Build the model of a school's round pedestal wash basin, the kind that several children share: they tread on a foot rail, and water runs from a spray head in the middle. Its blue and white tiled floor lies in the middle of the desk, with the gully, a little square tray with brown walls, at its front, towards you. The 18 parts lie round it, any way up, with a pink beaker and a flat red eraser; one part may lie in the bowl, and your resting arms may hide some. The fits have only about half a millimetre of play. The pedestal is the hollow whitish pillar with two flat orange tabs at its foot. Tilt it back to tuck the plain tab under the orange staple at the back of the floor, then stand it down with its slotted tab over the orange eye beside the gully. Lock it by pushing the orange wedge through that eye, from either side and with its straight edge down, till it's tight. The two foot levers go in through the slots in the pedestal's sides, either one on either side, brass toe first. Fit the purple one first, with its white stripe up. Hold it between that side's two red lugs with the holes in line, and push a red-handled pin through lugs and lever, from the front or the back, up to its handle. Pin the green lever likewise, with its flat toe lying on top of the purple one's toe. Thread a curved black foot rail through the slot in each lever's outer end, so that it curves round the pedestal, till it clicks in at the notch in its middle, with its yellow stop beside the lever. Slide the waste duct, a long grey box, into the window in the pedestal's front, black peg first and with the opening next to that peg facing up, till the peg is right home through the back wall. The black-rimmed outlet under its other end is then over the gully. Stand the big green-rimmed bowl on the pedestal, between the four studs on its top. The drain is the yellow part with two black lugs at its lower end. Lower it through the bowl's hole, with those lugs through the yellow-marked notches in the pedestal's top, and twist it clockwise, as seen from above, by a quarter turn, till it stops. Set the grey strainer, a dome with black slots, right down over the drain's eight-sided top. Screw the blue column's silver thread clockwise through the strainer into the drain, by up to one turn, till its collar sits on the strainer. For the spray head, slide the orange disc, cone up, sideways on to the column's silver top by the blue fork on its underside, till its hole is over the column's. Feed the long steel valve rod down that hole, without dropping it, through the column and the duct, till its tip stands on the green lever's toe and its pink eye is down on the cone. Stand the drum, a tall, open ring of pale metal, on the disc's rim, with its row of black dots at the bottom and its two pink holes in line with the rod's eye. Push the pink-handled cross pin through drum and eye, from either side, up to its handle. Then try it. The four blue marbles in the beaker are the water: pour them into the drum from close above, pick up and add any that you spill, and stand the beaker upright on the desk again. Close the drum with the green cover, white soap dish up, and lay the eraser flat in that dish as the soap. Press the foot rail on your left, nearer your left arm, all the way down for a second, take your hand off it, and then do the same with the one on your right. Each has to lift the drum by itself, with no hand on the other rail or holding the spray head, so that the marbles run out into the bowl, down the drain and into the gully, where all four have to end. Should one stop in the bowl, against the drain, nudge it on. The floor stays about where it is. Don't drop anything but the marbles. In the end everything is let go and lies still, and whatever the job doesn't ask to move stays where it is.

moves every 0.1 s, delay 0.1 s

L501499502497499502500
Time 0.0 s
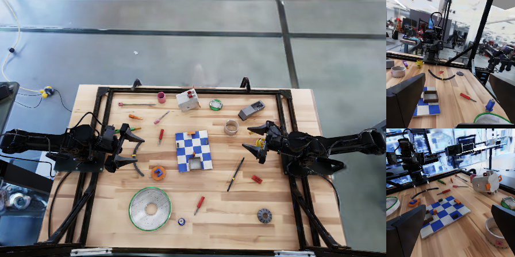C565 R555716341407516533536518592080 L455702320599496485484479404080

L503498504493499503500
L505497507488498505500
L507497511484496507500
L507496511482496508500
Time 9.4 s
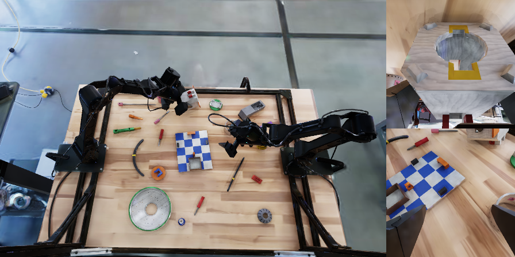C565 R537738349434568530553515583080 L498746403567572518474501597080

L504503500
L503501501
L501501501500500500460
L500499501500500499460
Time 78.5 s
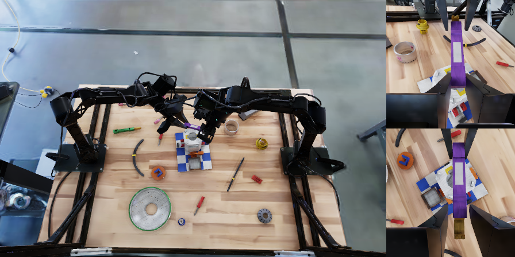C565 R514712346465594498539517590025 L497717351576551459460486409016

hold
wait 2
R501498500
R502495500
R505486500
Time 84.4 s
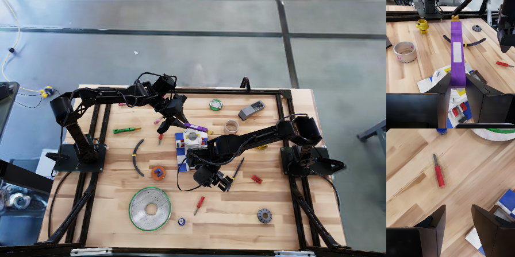C565 R514733298480593470423504564030 L497717351576551459460486409016

R501508493500495501500
R502509493500495501500
R502509493500494501500
R501507494499495501500
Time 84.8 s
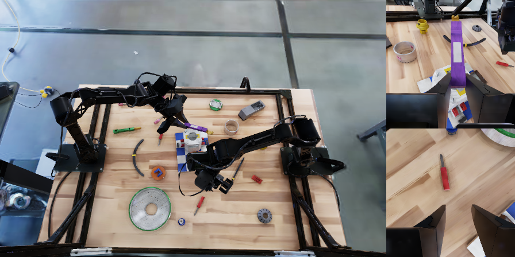C565 R515736295481593468419503558030 L497717351576551459460486409016

R501506495499496501500
R501506495500497501500
R501506495500496501500
R501506496500497500500
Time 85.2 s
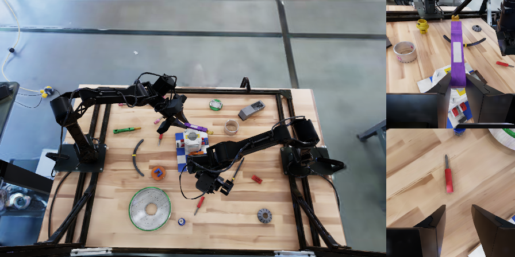C565 R515739293481592466416502554030 L497717351576551459460486409016

R501505497500497500500
R500503497
R500503497499498501500
R501504497
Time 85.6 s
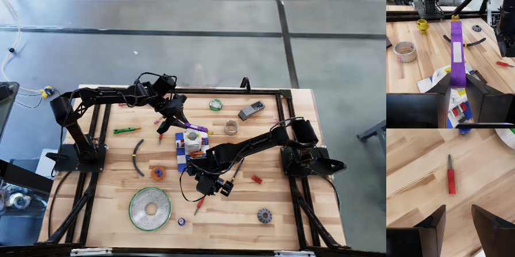C565 R515740292482592465414502551030 L497717351576551459460486409016

R500504497500498500500
R500503498500498500500
R500503497500497501500
R501503498
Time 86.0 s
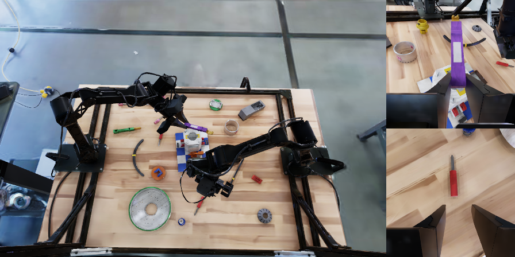C565 R515742291482592464412502548030 L497717351576551459460486409016

R500503498
R500504499500499500500
R500504498499498500500
R501504497
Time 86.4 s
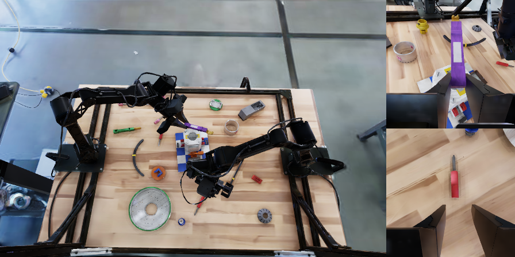C565 R515743290483592464411502546030 L497717351576551459460486409016

R501504498500498501500
R500502499
hold
hold
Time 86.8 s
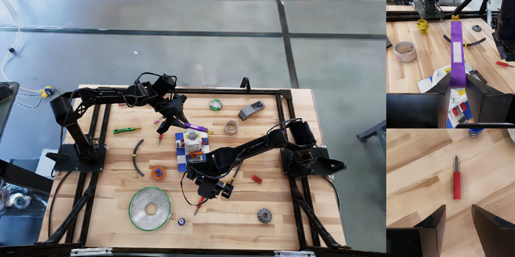C565 R515744290483591463411501545030 L497717351576551459460486409016

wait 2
R499503499
R499505498
R499508497
R498508496
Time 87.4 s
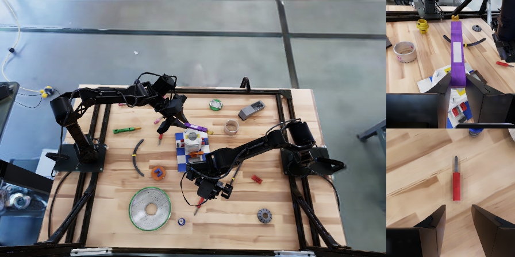C565 R515746289483591463410501545030 L497717351576551459460486409016

R498508496
R498508497
R499507497
R499506496
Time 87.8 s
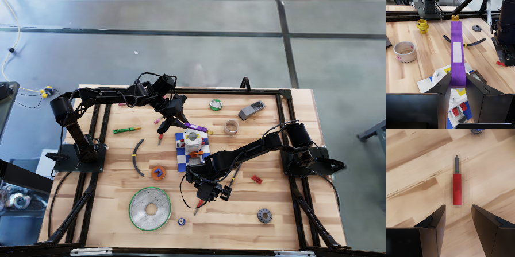C565 R514749288483591463411501545030 L497717351576551459460486409016

R499505498
R499505498
R499504498
R500505498
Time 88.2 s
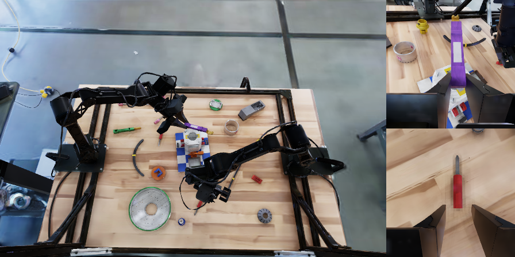C565 R514751287483591463411501545030 L497717351576551459460486409016

R499503498
R500504498
R499504498
R499504498
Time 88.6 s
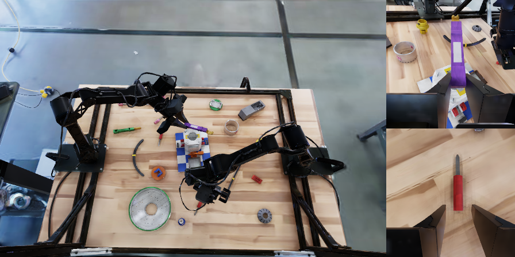C565 R513752286483591463410501545030 L497717351576551459460486409016

R499503499
R499503499
R499503498
R499503498
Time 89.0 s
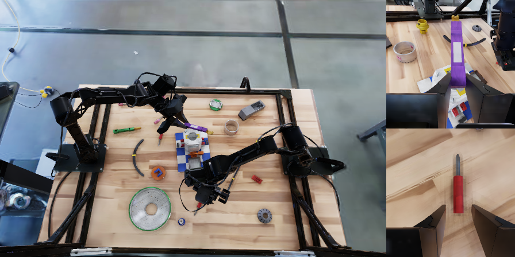C565 R513754286483591463410501545030 L497717351576551459460486409016

R500503498
R499504498
R500503499
R500501499500500500469
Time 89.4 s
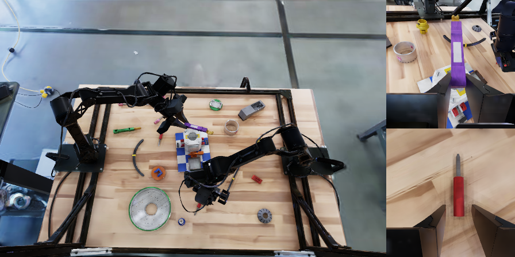C565 R513755285483591463410501545030 L497717351576551459460486409016

R500500500500500500469
R500499500500500500481
R500500500500500500488
R500500499500500500488
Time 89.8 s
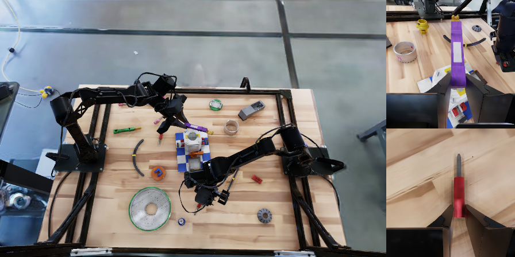C565 R513755285483591463411501545012 L497717351576551459460486409016

R500500500500500500488
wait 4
R500494500 L495502499
R500489500 L491505497500499500490
R500486500499501500490 L488506497501498501490
R499486501499502500490 L488506496501498501490
R499486501499503500490 L487505496501497501490
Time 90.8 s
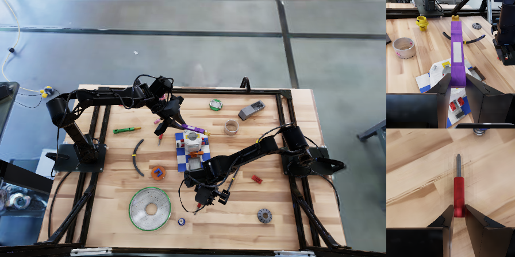C565 R513751285483591463411501546012 L493719350576552461462487408016

R499486501499503500490 L487506496
R500491501 L491504498501498501490
R499495502500504501490 L490504497501498501490
R498498502499506501490 L488504496501497501490
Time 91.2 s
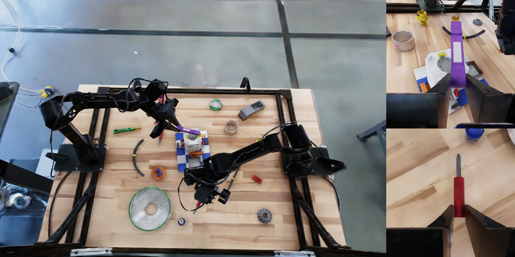C565 R512747286481591463413501549012 L489721349576554464465488407016

R499499503499507500490 L486506495501497502490
R498499504499507500490 L487504495501498501490
R498499503498507501490 L487504495501498501490
R498499502498506501490 L489504496501498501490
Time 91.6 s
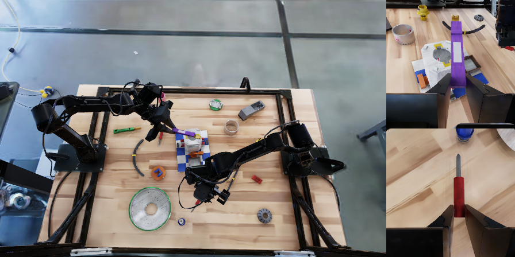C565 R511746287476590464418502557012 L483722347576555467468488406016

R499499503499505500490 L489504496502497501490
R498499503499506500490 L488505496502497502490
R498500503499506500490 L487506495501497502490
R498500503499506501490 L487505495501497501490
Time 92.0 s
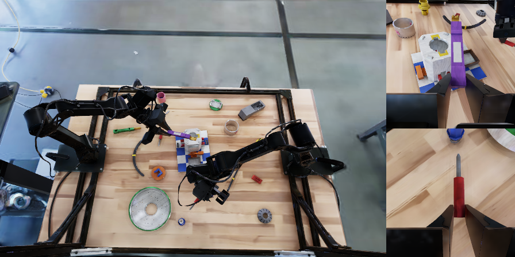C565 R511746288473589464423502564012 L478724346576558471472490405016

R498499503499506501490 L487505495501496501490
R499500503498507500490 L487504495502496501490
R499500502499505500490 L491503497
R499500502499504500490 L492504497501498501490
